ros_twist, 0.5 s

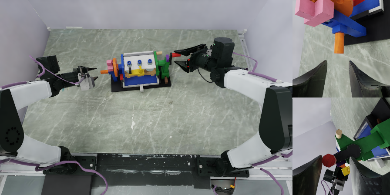R 442 -133 150, 69 57 -45, -47 -11 -87, 45. L 387 236 94, 48 -79 -38, -73 -11 -68, 36. Camera 1 -1 720, 39 1 -92, 1 -100 0

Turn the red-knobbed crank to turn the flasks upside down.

right_twist: {linear: {x: 0.000, y: 0.000, z: 0.000}, angular: {x: 0.00, y: 0.00, z: 0.00}}
right_gripper: {position: 0.046}
left_twist: {linear: {x: 0.000, y: -0.001, z: 0.001}, angular: {x: -0.01, y: -0.01, z: -0.01}}
left_gripper: {position: 0.036}
